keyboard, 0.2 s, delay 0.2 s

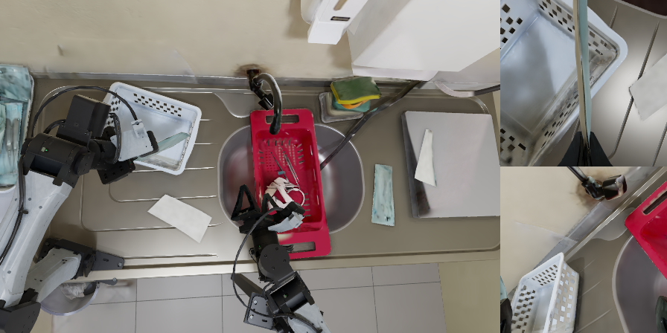R 161 804 93, -13 27 95, 71 70 -10, 94. L -123 792 172, 40 90 18, 41 1 -91, 4. Camera 979, 18 97 19, 98 -18 0

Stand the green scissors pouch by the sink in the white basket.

R> d18 f3 s1 k2 q1 l1 L> a3 r1 w7 i1 e3 j2 x4
